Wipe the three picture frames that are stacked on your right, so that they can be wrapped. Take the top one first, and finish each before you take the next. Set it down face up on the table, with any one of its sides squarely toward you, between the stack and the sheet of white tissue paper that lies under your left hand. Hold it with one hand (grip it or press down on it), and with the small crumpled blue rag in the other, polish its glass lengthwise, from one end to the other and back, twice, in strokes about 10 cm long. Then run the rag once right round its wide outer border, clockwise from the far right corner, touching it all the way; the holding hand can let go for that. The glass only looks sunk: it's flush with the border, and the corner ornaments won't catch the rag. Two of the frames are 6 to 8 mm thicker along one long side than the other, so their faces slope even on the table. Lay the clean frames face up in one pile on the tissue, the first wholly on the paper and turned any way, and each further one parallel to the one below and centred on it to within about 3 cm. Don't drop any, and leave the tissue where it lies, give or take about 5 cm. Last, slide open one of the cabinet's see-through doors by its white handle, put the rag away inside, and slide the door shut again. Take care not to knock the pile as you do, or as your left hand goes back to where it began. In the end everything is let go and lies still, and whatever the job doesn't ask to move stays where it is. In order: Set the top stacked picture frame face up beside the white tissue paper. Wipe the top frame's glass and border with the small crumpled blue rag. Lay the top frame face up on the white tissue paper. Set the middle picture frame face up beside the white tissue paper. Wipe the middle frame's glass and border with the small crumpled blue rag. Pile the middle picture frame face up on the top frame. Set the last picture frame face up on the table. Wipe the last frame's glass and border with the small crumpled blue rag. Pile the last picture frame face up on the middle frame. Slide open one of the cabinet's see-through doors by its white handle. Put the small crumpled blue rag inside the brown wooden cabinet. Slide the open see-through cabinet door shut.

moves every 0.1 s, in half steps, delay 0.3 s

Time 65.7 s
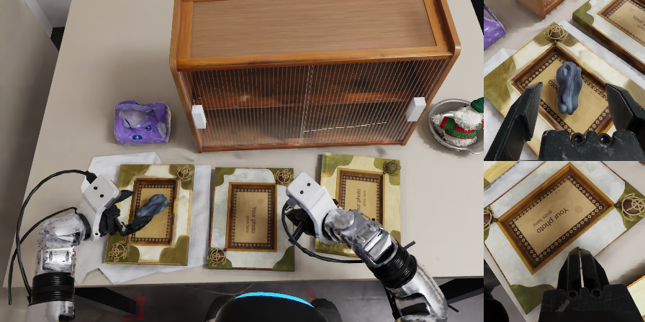C563 R507701314444572541560500580000e558678267 L435695318561560552565500424064e419664252

Re507492500 L489498498
L492498498
L492500498
L492500498
L494498499
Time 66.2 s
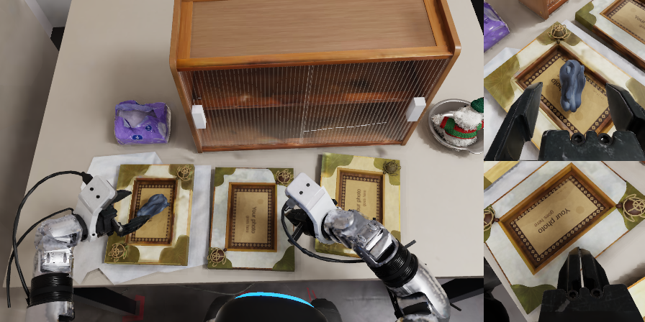C563 R507701314444572541559501581000e559677268 L434695318561559553566500424064e419664252

hold
hold
hold
hold
hold
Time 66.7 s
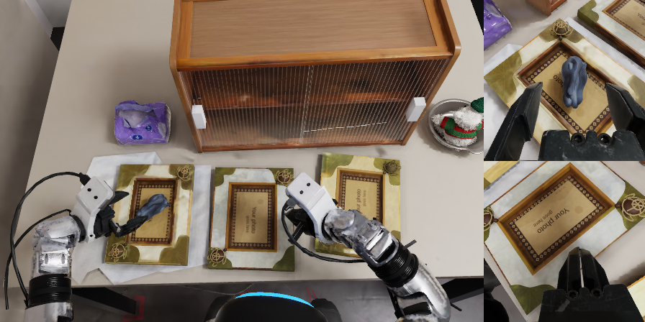C563 R507701314444572541560501580000e559677268 L433695318560560553566500425064e419664252

L511510505500504500500
L519518511500508500500
L528540517498510501500
L530560516496510501500
L524564511494508502500
L515562504495504503500
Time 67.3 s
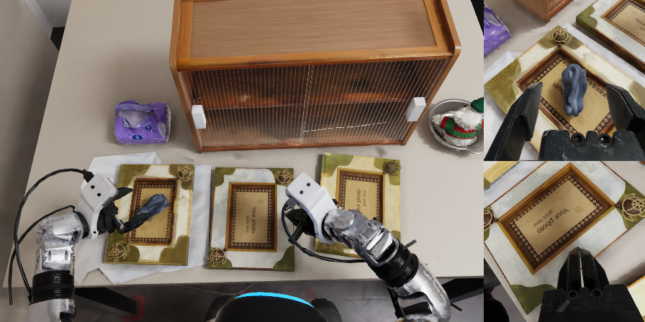C563 R507701314444572541560500580000e559677268 L436696320562558552564501423064e420666254

L507542500
L507526500
L506518501
L506514501498502501460
L504510502500502500460
